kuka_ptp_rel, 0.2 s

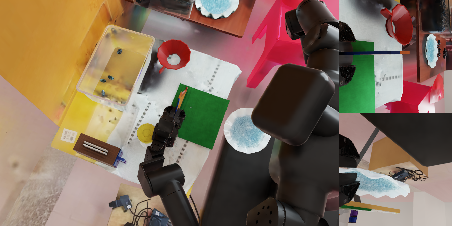R joints 158 -127 -43 -86 38 42 -67, 29 -204 -44, 49 79 -38, 16 34 93, 8. L joints -27 30 -55 -94 14 15 -47, 357 -90 94, -3 -87 -50, -100 4 -1, 4. Camera 252 300 1317, 10 -29 -95, -95 -32 0

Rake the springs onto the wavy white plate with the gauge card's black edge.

R: PTP_REL {A1 -0.23, A2 -0.48, A3 0.14, A4 -0.18, A5 0.38, A6 0.29, A7 1.12}
R: GRIP(0.0)
L: GRIP(0.0)
